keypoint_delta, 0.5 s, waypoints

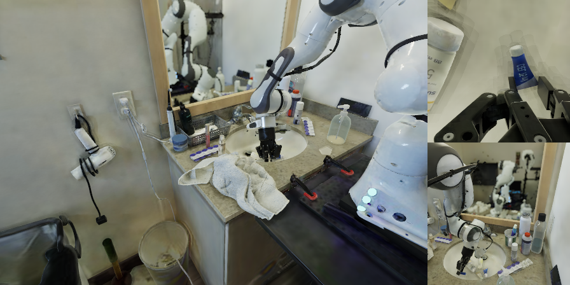R 247 583 753, 8 84 -54, 54 -48 -68, 30. Camera 512, -1 52 85, 100 1 0

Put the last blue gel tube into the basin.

R501522506521486483488516525
